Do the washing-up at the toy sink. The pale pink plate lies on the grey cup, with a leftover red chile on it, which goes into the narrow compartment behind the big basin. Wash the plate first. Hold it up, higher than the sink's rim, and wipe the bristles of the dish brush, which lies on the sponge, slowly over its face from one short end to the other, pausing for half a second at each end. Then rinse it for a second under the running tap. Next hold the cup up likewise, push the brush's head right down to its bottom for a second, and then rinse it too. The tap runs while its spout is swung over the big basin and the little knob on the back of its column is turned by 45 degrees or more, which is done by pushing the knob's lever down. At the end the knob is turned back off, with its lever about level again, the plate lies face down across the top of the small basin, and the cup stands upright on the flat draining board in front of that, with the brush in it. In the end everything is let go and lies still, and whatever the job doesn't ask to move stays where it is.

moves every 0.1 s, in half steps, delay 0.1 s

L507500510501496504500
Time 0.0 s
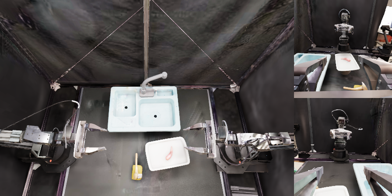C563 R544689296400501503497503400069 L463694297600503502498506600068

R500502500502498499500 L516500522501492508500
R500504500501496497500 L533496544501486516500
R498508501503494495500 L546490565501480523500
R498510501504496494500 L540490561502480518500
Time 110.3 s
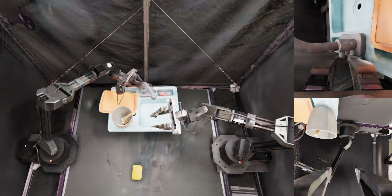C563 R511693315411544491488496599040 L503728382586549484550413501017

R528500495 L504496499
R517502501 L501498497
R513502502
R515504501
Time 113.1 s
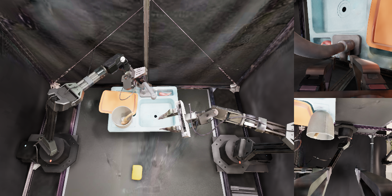C563 R519693313411545491488495599040 L503728381551584483586449504028

L499502504502502527500
L498502507502500514500
L499502504502500506500
L501500504
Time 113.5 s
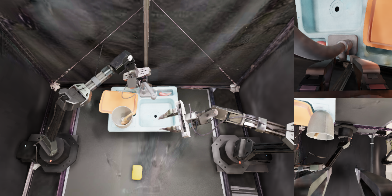C563 R519693313411545491488496599040 L503728381538591483592462503028

L501500504
L503500503
L503502503
hold
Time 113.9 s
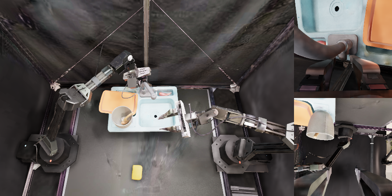C563 R519693313411545491488496599040 L503728381538591484592462502028

hold
hold
hold
L500500500500500500485
L499498503500500500485
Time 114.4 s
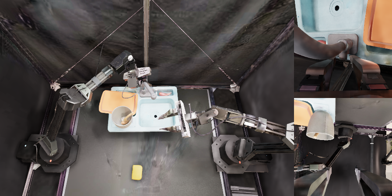C563 R519693313411545491488496599040 L503728381538591484592462503025

L500500500500500500492
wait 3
L499502498500500500506
hold
L500500500500500494500
L502500499500500487500
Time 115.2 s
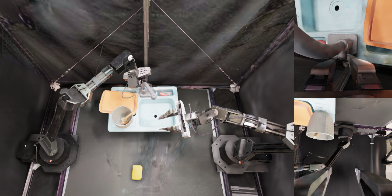C563 R519693313411545491488496599040 L503728382538591484592462503018

L502500499500500473500
L502500499500500462500
L502500499501500456500
L504500499501498456500
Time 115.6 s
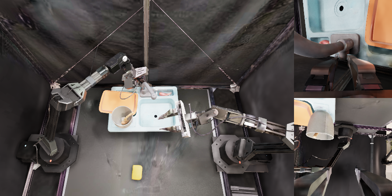C563 R519693313411545491488496599040 L503728382553583484585447502018

L502498499498498454500
L503498497498498454500
L501498497498496454500
L501498497497496457500
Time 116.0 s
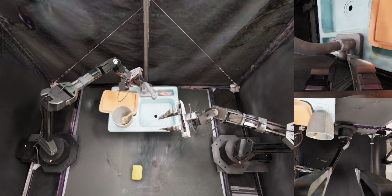C563 R519693313411545491488496599040 L503728382573566483567426500018

L501498497497496465500
L499498498496496474500
L497498499495496485500
L497496499496498493500
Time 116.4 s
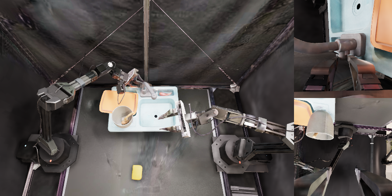C563 R519693313411545491488496599040 L503728382585550484551414501017

hold
hold
hold
hold
hold
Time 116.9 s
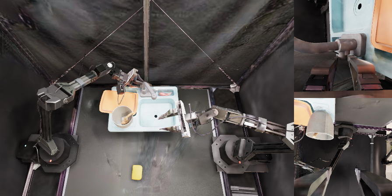C563 R519693313411545491488496599040 L503728382586549484550413501017

hold
hold
hold
hold
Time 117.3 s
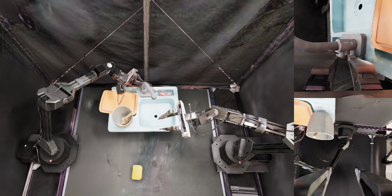C563 R519693313411545491488496599040 L503728382586548484549413503017

L499500498500500500515
L500498500502500499515
L501500502503500501509
hold
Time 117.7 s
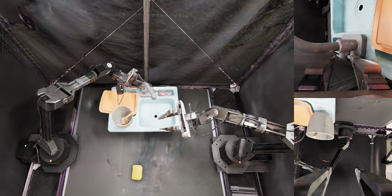C563 R519693313411545491488496599040 L503728381586548483549413503031

hold
hold
hold
hold
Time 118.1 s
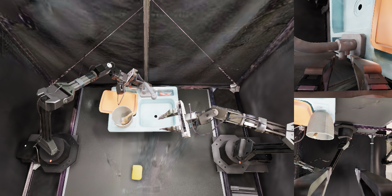C563 R519693313411545491488496599040 L503728381586548484549413502031

L494494502
L486488502
L470478505
L454476506
L435466508
